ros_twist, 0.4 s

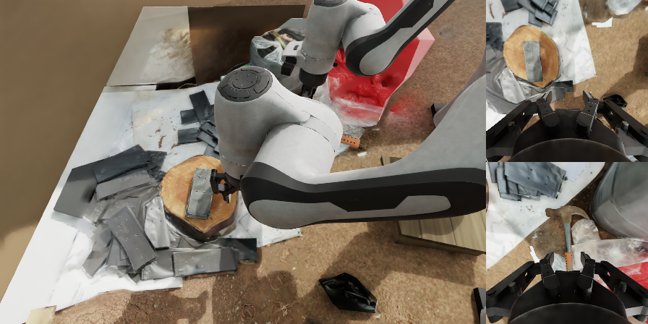R 507 -213 120, 0 0 -100, -25 -97 0, 58. L 630 166 208, -1 -1 -100, -100 -6 1, 68. Camera 589 463 806, 9 -54 -83, -99 -16 0

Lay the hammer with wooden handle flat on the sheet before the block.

right_twist: {linear: {x: 0.006, y: -0.001, z: -0.035}, angular: {x: 0.01, y: 0.00, z: 0.00}}
right_gripper: {position: 0.058}
left_twist: {linear: {x: -0.096, y: 0.059, z: 0.036}, angular: {x: 0.00, y: 0.00, z: 0.00}}
left_gripper: {position: 0.068}
